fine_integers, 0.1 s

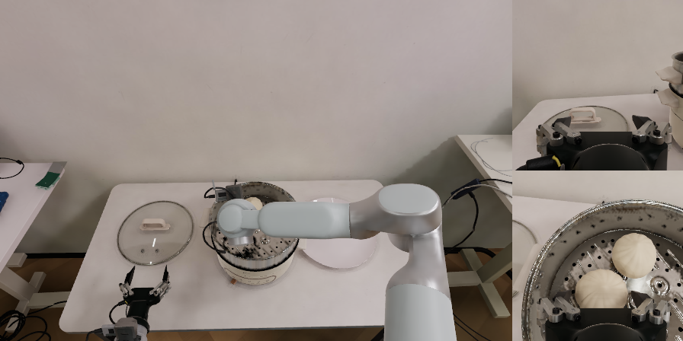R 554 20 169, 50 6 -86, 12 -99 0, 88. L 413 272 165, 97 7 -24, 5 -100 -6, 90. Camera 13 -37 1001, 68 0 -73, -1 -100 0
55392,1964,16901,-29984,-1774,-8067,8821,41252,27223,16525,-24094,-59,-18816,8980

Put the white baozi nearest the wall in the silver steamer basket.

55361,2045,18434,-29981,-1795,-8060,8936,41252,27223,16526,-24094,-59,-18816,8980
